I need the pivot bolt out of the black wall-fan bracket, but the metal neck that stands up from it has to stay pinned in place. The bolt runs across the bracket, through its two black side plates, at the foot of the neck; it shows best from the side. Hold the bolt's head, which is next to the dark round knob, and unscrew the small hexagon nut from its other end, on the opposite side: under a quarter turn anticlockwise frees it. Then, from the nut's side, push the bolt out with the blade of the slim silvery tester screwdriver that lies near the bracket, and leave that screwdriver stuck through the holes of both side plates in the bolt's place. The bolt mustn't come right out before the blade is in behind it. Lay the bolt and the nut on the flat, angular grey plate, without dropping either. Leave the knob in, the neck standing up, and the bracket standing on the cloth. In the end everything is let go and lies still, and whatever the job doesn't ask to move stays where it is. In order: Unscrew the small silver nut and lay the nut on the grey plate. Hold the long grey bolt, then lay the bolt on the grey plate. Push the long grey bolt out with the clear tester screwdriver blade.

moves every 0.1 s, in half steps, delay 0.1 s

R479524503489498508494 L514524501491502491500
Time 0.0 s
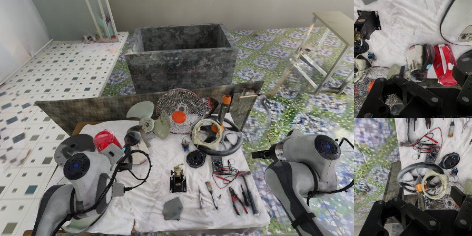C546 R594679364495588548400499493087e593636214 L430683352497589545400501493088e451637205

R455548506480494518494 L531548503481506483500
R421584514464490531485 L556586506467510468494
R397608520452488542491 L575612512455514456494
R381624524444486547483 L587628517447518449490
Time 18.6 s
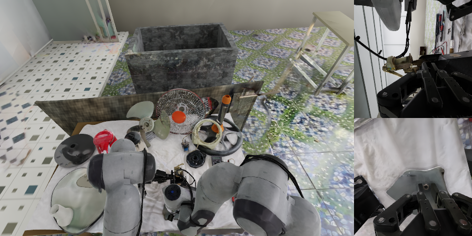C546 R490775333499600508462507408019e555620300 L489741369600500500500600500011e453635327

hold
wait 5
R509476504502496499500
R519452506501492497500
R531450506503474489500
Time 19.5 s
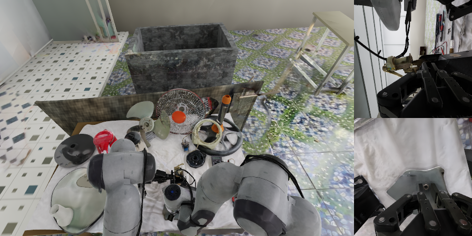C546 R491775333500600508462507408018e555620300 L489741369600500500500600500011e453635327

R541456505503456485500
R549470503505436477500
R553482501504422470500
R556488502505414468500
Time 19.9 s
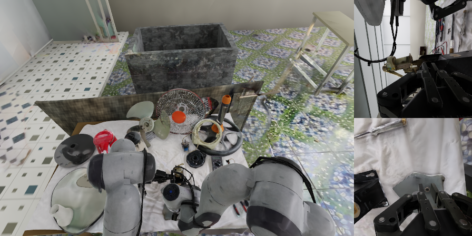C546 R496768333507599512484513402018e561616295 L489741369600500500500600500011e453635327

R554490502506410465500
R554492507507408467500
R555490509507408467500
R551492511507412471506
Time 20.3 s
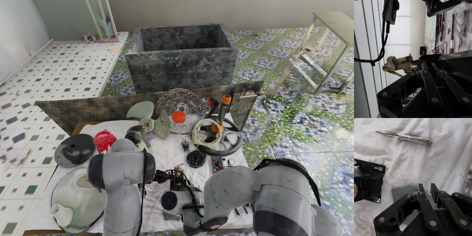C546 R505767334518596522531516406018e563615293 L489741369600500500500600500011e453635327

R550492512508418473506
R548494517510420476508
R548494521509422479500
R550496525509424479505
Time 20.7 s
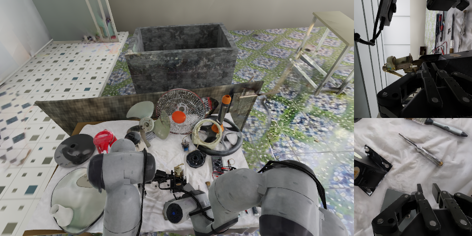C546 R513766336520591537568514428026e566613291 L489741369600500500500600500011e453635327

R551498527508424482500
R549500528507424483505
R550502525504424482500
R548502521504428482505
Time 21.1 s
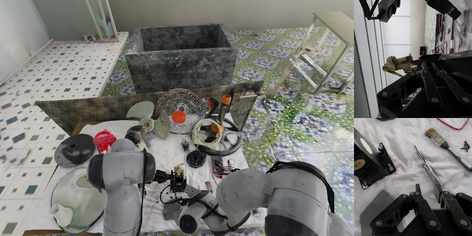C546 R520765342513585551591510461031e569612290 L489741369600500500500600500011e453635327

R547502520504430482500
R539502513501442486500
R532502508500452487500
R520502498496470493500
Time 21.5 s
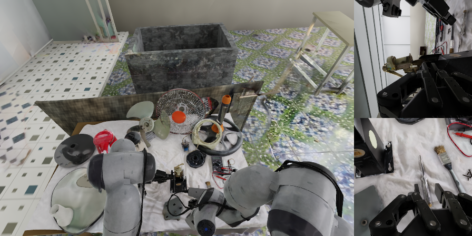C546 R527766346502581559600503493035e572612290 L489741369600500500500600500011e453635327

R511502494495482496500
R504502491494490497500
R501502490493494499500
R501502490493494499500
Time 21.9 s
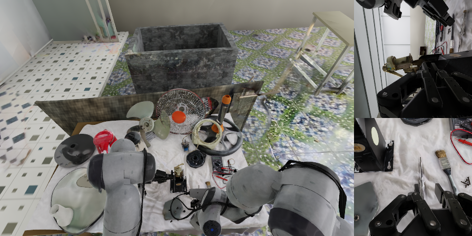C546 R529766347499580560600500502035e573611290 L489741369600500500500600500011e453635327

R501502490493496499500
R505500493495496498500
R505500497
R504500500
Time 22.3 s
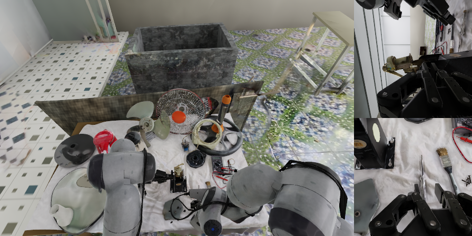C546 R528766346498581558600500504035e573611290 L489741369600500500500600500011e453635327

hold
hold
hold
hold
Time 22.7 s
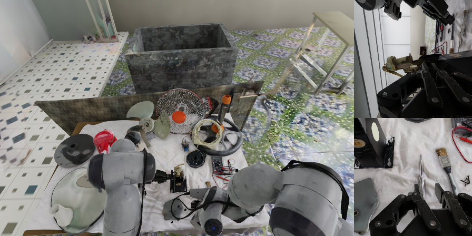C546 R529766346498582558600500504035e574611290 L489741369600500500500600500011e453635327

R498516505500502500500
R496528509
R496538514500506500500
R494544515498508501500
R491548516497508499500
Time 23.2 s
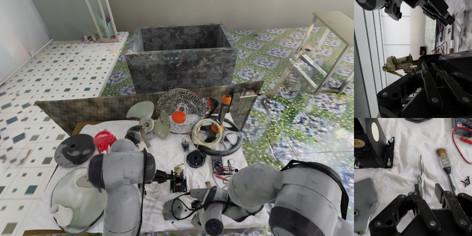C546 R529766346497582558600500505035e573611290 L489741369600500500500600500011e453635327

R487550518499506498500
R487546518
R487544518
R488544516
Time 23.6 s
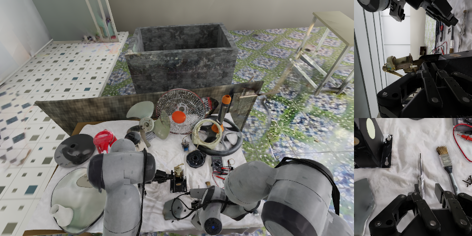C546 R529769347498582557600500504035e571613293 L489741369600500500500600500011e453635327

R489544517
R489544517
R488540516
R489534513
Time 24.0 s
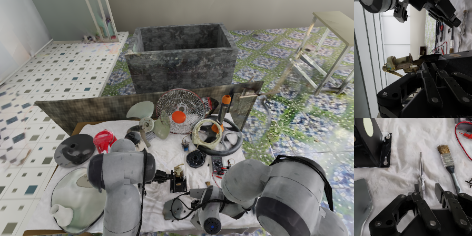C546 R529771348498582557600499504035e569614296 L489741369600500500500600500011e453635327

R488530511
R490526510
R490526510
R490526510
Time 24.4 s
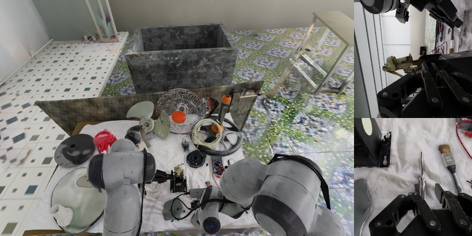C546 R529772348498582557600499504035e568614297 L489741369600500500500600500011e453635327

R490526508
R494524501
R495518496
R497510495
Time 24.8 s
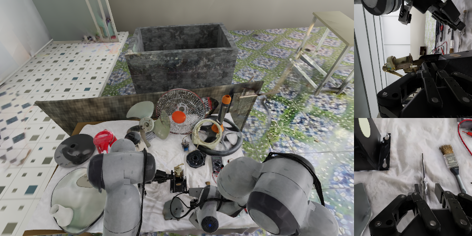C546 R528775350499582557600500502035e565616300 L489741369600500500500600500011e453635327

R497500495
R498494496
R499490498
R502490499
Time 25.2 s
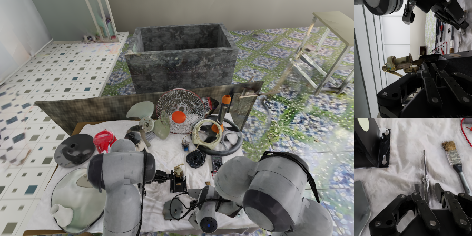C546 R528777350500582557600499502035e563617302 L489741369600500500500600500011e453635327

R502490499
R502490499
R502490499
R502490499
R502490499
R504492498
R505494497
R507498496
R505500497
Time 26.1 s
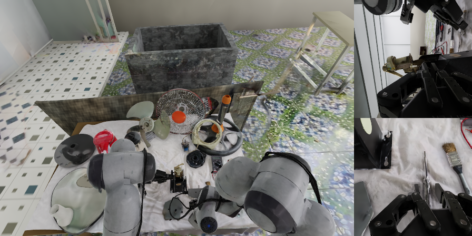C546 R527776350499582557600500502035e564617301 L489741369600500500500600500011e453635327

R504500498
hold
hold
hold
R501502502500500500464
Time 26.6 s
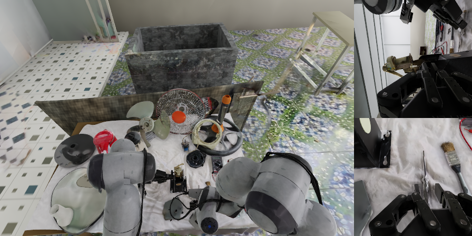C546 R528775349499582557600500502035e564616300 L489741369600500500500600500011e453635327

R501502502500500500464
R501502502500500500466
R500502500500500500482
R500502500500500500489
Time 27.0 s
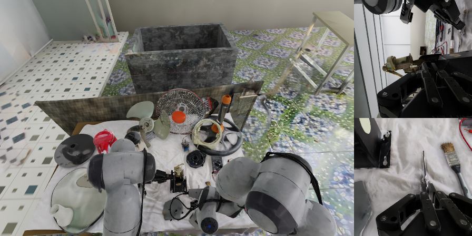C546 R528775349499582557600500502010e565616300 L489741369600500500500600500011e453635327

R500502500500500500489
R501472502499504503489
R504440503499506503490
R512430505499524510490
R521428505499540514490
R533438507496564523490
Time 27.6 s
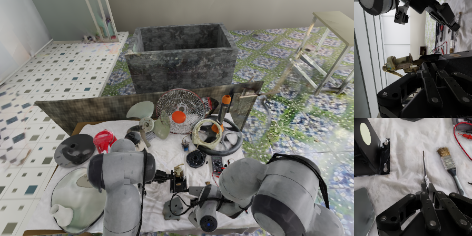C546 R529770351501581558600502494010e568614297 L489741369600500500500600500011e453635327

R542450511495580528490
R553454517496600534490
R558456523497614540490
R563456523498626542490
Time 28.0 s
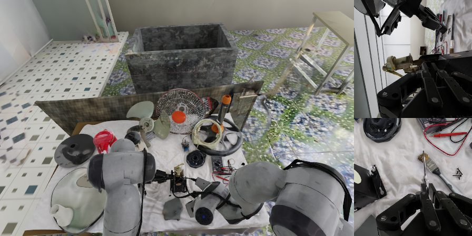C546 R534763353514583554587515454010e575611289 L489741369600500500500600500011e453635327

R562456521501630543490
R559456516501634543490
R554458511502634542490
R548460508502634542490
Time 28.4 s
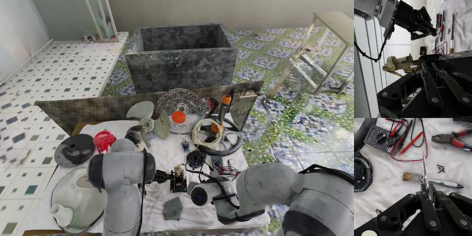C546 R542758355527587541543527414010e580610285 L489741369600500500500600500011e453635327

R543460508503634539490
R533460510502636538490
R523460513501636536490
R511462517499636535490
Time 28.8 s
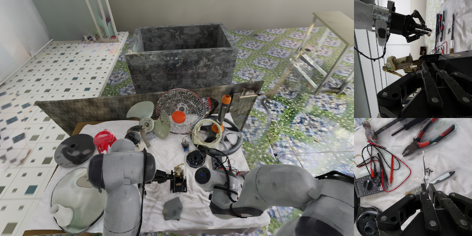C546 R550753354531594517463529412010e586609280 L489741369600500500500600500011e453635327

R503464519499638535490
R496466523495638532490
R491468525493638533490
R482468530489636534490
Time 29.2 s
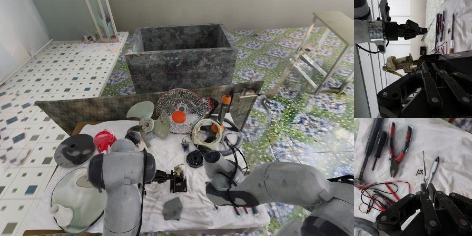C546 R551749353519598497410516459010e589609279 L489741369600500500500600500011e453635327

R477468533486636533490
R474468539483636532490
R469468544482636533490
R467472552478632535490
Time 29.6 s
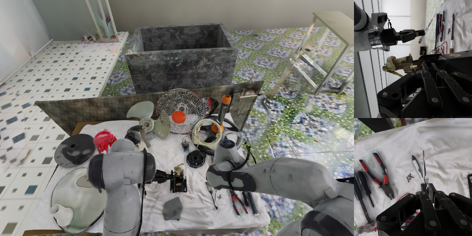C546 R548746354495599484404499528010e591609279 L489741369600500500500600500011e453635327

R468474558476626536490
R469476569476620536490
R472478577475618534490
R476484581476606531490
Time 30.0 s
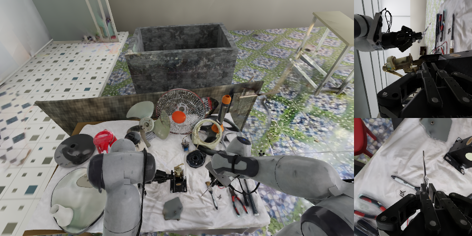C546 R542743358465592483441492580010e592609279 L489741369600500500500600500011e453635327

R481490581479598528490
R484498575483580523490
R486504567486566517490
R474506553491544509490
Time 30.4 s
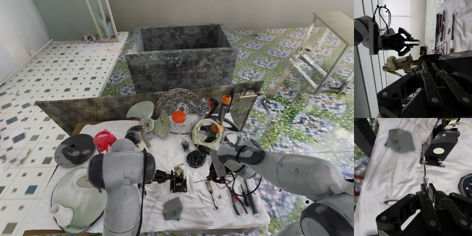C546 R538740364446584492480497598010e592609280 L489741369600500500500600500011e453635327

R465508544495528503490
R461508537499516498490
R461508537501512497490
R465510540503510496490
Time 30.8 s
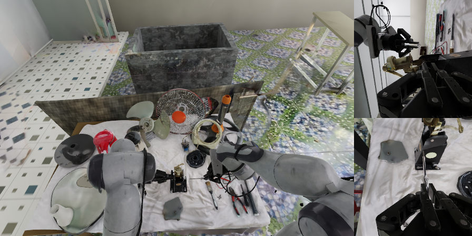C546 R533739365441581497496501600010e591609281 L489741369600500500500600500011e453635327

R468510542503508496490 L500504500
R480512543503508496490 L500504500
R487512543503508496490 L500504500
R493512542504508498490 L500504500
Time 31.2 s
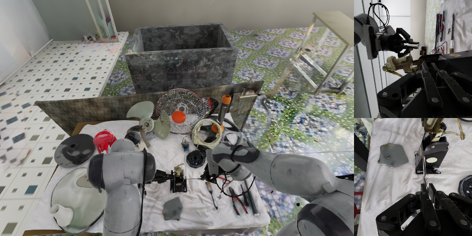C546 R529739365442581497496501600010e590609281 L489741369600500500500600500011e453635327

R496510543504508498490 L500504500
R495510541504508498490 L500504500
R495510541504508498490 L500504500
R496510534 L500504500
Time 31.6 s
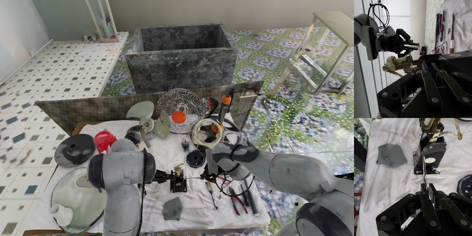C546 R528739367442581498499501600010e590609282 L489741369600500500500600500011e453635327

R497512524 L500504500
R500510513 L500504500
R503504505 L500504500
R504498500 L500504500
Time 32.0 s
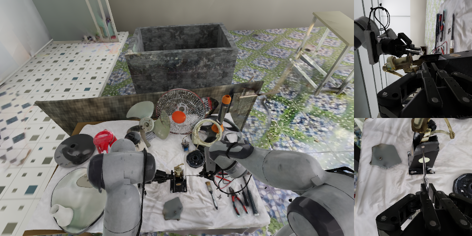C546 R528741370443582500501501600010e587609286 L489741369600500500500600500011e453635327

R505494497 L500504500
R505492497 L500504500
R504492495 L500504500
R502492495 L500504500
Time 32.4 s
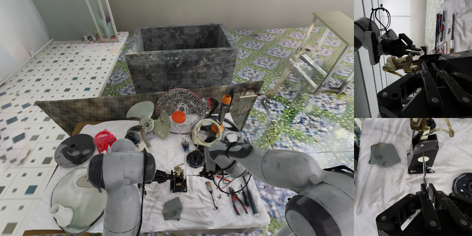C546 R528741371443582500501500600010e586609287 L489741369600500500500600500011e453635327

R501492493 L500504500
R499492494 L500504500
R499492494 L500504500
R501494493 L500504500
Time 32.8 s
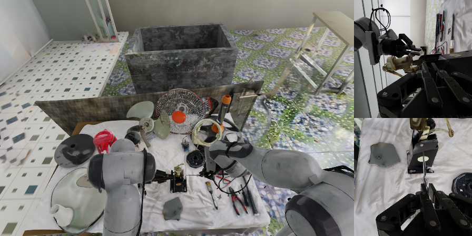C546 R528741371443582500500500600010e586609287 L489741369600500500500600500011e453635327

R501496493 L500504500
R502498492 L500504500
R502500492 L500504500
R502500495 L500504500
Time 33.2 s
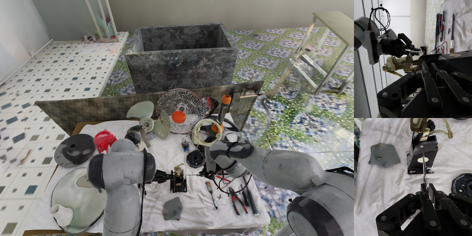C546 R528740371442582501501500600010e587609286 L489741369600500500500600500011e453635327

L500504500
L500504500
L500504500
L500504500
L500504500
L500504500
L500504500
L500504500
L500504500
L500504500
L500504500
L500504500
L500504500
L500504500
L500504500
L500504500
L500504500
L500504500
L500504500
L500504500
L500504500
L500504500
L500504500
L500504500
R496500502 L500504500
R492502502 L500504500
R488502502 L500504500
R485502501 L500504500
R482504501 L498504501
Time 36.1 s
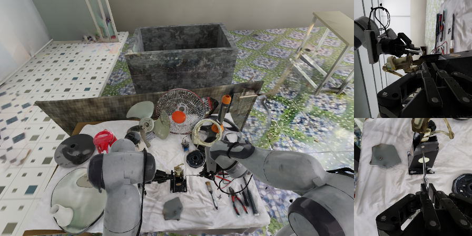C546 R528740370442581500500500600010e587609285 L489741369600500500500600500011e453635327

R479504500 L496504500
R478506501 L493502499
R476506502 L488502500
R476506502 L484502500
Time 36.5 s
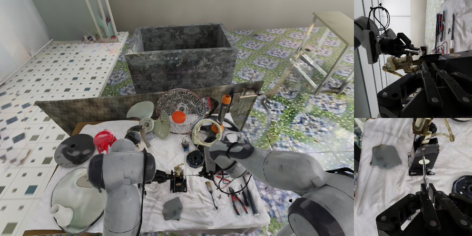C546 R527739370442581500499499600010e587609285 L489741369600500500500600500011e453635327

R474506503 L481502499
R476508502 L481502499
R480510502 L482502501
R483510502 L484502500
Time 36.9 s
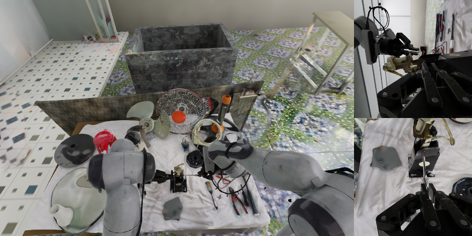C546 R525739370442581500499499600010e587609285 L488742369600500500500600500011e452635327

R485510501 L490500499
R485510501 L491498500
R485510501 L491498500
R486510503 L493498499
R486510503 L493498499
